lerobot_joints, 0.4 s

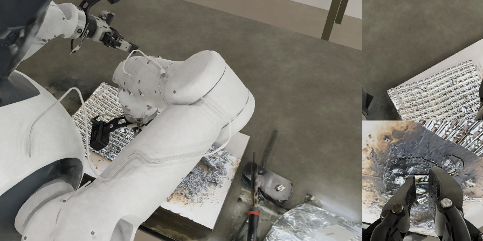R joints 31 -90 -38 -97 -17 -43 39, 317 14 80, -3 -2 -100, 66 75 -4, 13. L joints 71 -53 -85 -135 55 23 -80, 455 242 248, 79 -13 -60, -16 -99 1, 120. Camera -89 -545 991, 45 48 -75, 72 -69 0
{"right_j1.pos": 30.8, "right_j2.pos": -90.4, "right_j3.pos": -38.5, "right_j4.pos": -97.2, "right_j5.pos": -17.0, "right_j6.pos": -43.4, "right_j7.pos": 39.2, "right_grip.pos": 11, "left_j1.pos": 70.6, "left_j2.pos": -53.2, "left_j3.pos": -84.6, "left_j4.pos": -134.5, "left_j5.pos": 55.4, "left_j6.pos": 22.8, "left_j7.pos": -79.8, "left_grip.pos": 100}

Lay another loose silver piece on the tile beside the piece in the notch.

{"right_j1.pos": 33.4, "right_j2.pos": -97.5, "right_j3.pos": -37.1, "right_j4.pos": -96.9, "right_j5.pos": -1.6, "right_j6.pos": -32.9, "right_j7.pos": 45.8, "right_grip.pos": 0, "left_j1.pos": 70.6, "left_j2.pos": -53.2, "left_j3.pos": -84.6, "left_j4.pos": -134.5, "left_j5.pos": 55.4, "left_j6.pos": 22.8, "left_j7.pos": -79.8, "left_grip.pos": 100}
